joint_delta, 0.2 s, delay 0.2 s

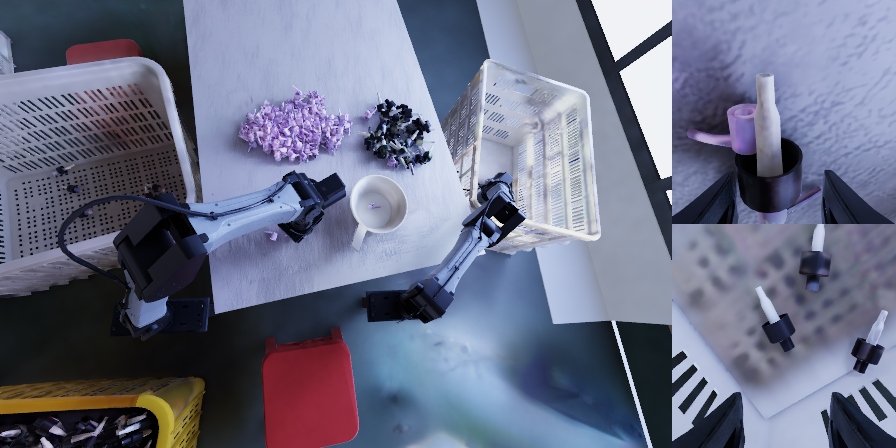R joints -47 184 145 -40 4 -2, 372 -725 171, 8 -18 -98, -72 -69 7, 43. L joints -57 122 90 -58 0 -103, 215 -27 440, 0 -1 -100, 71 -70 1, 44. Camera 29 -15 1157, 26 -15 -95, -4 -99 14

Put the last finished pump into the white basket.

R500499499501500500501 L502505485512502502501
